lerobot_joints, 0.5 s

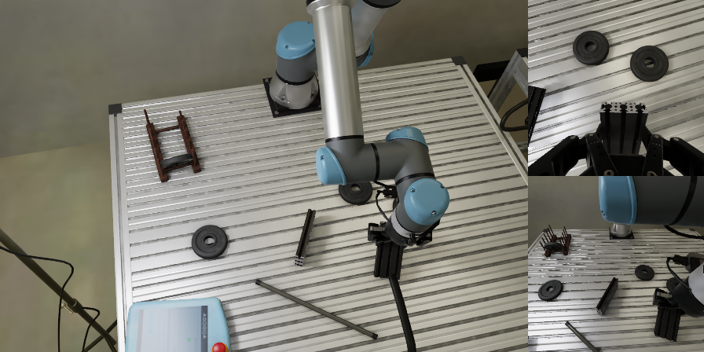R joints 84 -64 96 -111 -87 13, 582 86 75, -17 6 -98, 34 94 -1, 61. Camera 997 -316 1126, -53 12 -84, 22 98 0
{"j1.pos": 84.0, "j2.pos": -64.4, "j3.pos": 95.5, "j4.pos": -110.7, "j5.pos": -86.9, "j6.pos": 12.8, "grip.pos": 70}

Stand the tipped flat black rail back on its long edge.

{"j1.pos": 81.7, "j2.pos": -48.4, "j3.pos": 67.5, "j4.pos": -69.9, "j5.pos": -81.9, "j6.pos": 8.0, "grip.pos": 57}
